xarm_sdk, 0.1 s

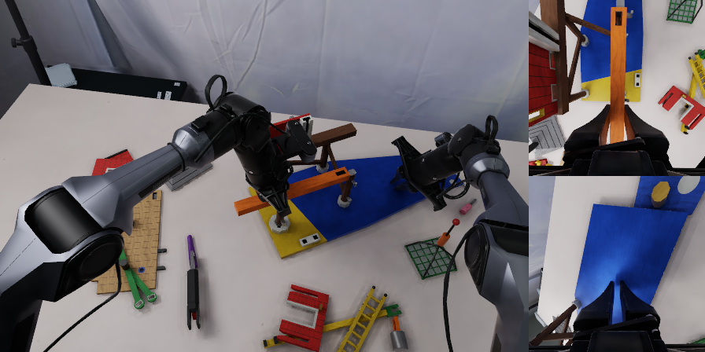R 553 -259 25, 28 32 -90, -67 -61 -43, 8. L 409 -5 127, 14 -20 -97, -85 -52 -1, 22. Camera -16 -55 734, 60 10 -79, 16 -99 0
right.set_servo_cartesian([552.7, -259.1, 25.3, -154.7, 2.4, -46.6])
right.set_gripper_position(72)
left.set_servo_cartesian([408.8, -4.8, 126.6, -179.2, -14.3, -58.8])
left.set_gripper_position(186)

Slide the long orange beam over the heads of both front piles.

right.set_servo_cartesian([562.1, -278.5, 17.5, -154.5, -0.5, -48.1])
right.set_gripper_position(69)
left.set_servo_cartesian([409.0, -4.6, 126.5, -179.2, -14.3, -58.8])
left.set_gripper_position(0)
